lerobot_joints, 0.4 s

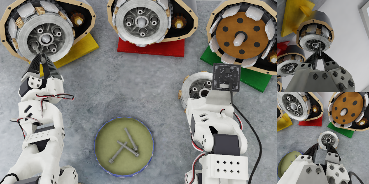R joints -1 -65 58 52 -88, 182 -131 118, 74 -3 -67, -5 -100 -1, 21. L joints -21 -25 75 -50 49, 239 184 150, 96 26 3, -22 71 67, 4. Camera -23 -2 567, 42 -1 -91, 2 -100 1
{"right_j1.pos": -0.8, "right_j2.pos": -65.4, "right_j3.pos": 58.0, "right_j4.pos": 51.6, "right_j5.pos": -87.9, "right_grip.pos": 19, "left_j1.pos": -21.2, "left_j2.pos": -24.7, "left_j3.pos": 74.9, "left_j4.pos": -50.5, "left_j5.pos": 49.1, "left_grip.pos": 4}

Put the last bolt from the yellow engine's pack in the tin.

{"right_j1.pos": -0.8, "right_j2.pos": -65.4, "right_j3.pos": 58.0, "right_j4.pos": 51.6, "right_j5.pos": -87.9, "right_grip.pos": 19, "left_j1.pos": -20.8, "left_j2.pos": -30.3, "left_j3.pos": 80.8, "left_j4.pos": -52.5, "left_j5.pos": 51.8, "left_grip.pos": 0}
